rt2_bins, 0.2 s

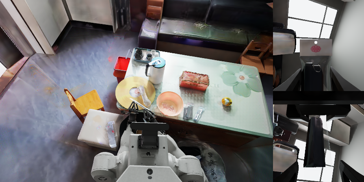R 471 -7 171, 81 54 24, -45 30 84, 61. L 536 89 169, 86 -9 50, -45 31 84, 42. Camera -123 47 1382, 54 2 -84, 4 -100 0

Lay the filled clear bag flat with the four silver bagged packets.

0 131 132 129 128 128 128 79 128 128 128 128 128 128 158
